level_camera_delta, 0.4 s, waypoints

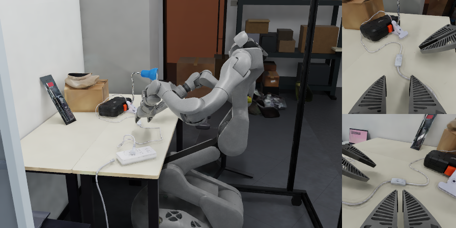R -108 739 2053, -80 56 -22, -29 -4 96, 12. L -166 740 1918, -23 70 68, 96 5 27, 62. Camera 803, 0 34 94, 100 0 0

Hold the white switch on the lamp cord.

R487503496498499498492 L488503527500509496495
